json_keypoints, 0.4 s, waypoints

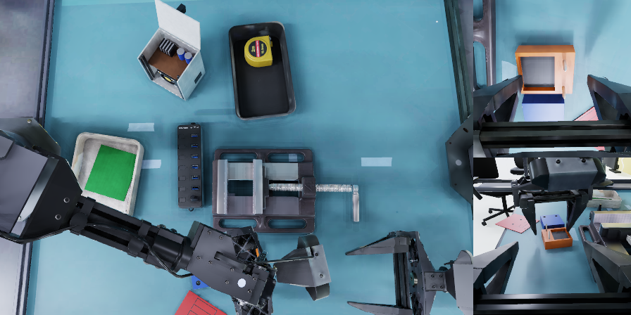R -200 -169 109, 1 100 -3, 100 -1 1, 70. L -194 10 42, 1 2 -100, -98 -18 -2, 69. Camera -152 4 806, 22 3 -98, 0 -100 -3
{"right": {"points": [-201.8, -289.2, 113.2, -245.0, -168.7, 108.8, -155.3, -169.9, 109.7]}, "left": {"points": [-196.1, 7.4, 161.7, -238.1, 1.9, 40.9, -150.8, 18.2, 42.5]}}

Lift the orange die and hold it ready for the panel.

{"right": {"points": [-201.7, -289.8, 113.2, -245.3, -169.3, 108.7, -155.3, -170.3, 109.7]}, "left": {"points": [-186.4, 7.7, 169.7, -229.7, 1.2, 49.2, -141.2, 17.8, 50.2]}}
